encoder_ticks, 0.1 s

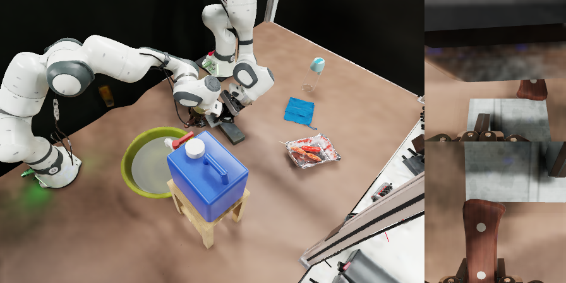R joints 72 43 -10 -88 27 115 -33, 215 86 61, -36 -5 -93, 92 -17 -35, 28. L joints -46 15 11 -142 -71 131 121, 290 177 58, -36 -58 -73, -93 19 32, 0. Camera 842 -366 1004, -41 39 -82, 68 73 0
2869,2535,1935,1044,2358,3358,1674,28,1528,2219,2176,429,1246,3535,3427,0

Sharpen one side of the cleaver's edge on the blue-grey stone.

2887,2520,1939,1017,2357,3372,1689,0,1513,2187,2166,380,1224,3565,3437,0
